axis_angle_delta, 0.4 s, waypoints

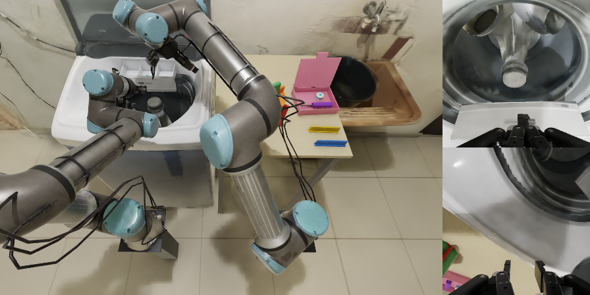R 559 107 1011, 19 -58 -79, 86 49 -15, 36. L 519 346 923, 67 -3 -74, 5 100 1, 0. Camera -184 3 1611, 52 -1 -85, 0 -100 2

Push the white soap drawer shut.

right position: -6.2 -14.6 4.6; rotation: -0.25 -0.05 -0.97 42.9; gripper: 3.6
left position: 8.6 -0.6 -3.8; rotation: 0.00 0.01 1.00 2.1
